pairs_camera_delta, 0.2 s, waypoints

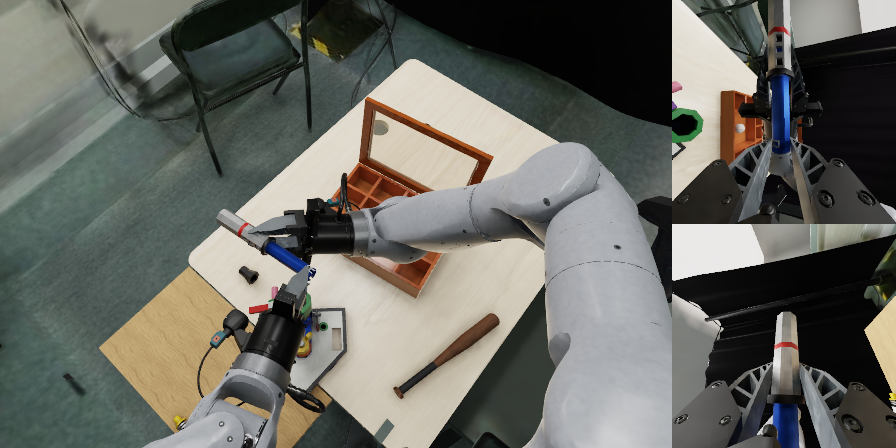R -127 22 735, -97 6 -23, -14 65 75, 26. L -41 80 700, 31 -68 66, 14 -65 -75, 20. Camera 902, 0 -47 -88

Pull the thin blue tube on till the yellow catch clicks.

R: grip=-26 | L: position x=+6 y=+3 z=-1 rotation rx=-0.2 ry=+0.5 rz=+0.2 grip=-6
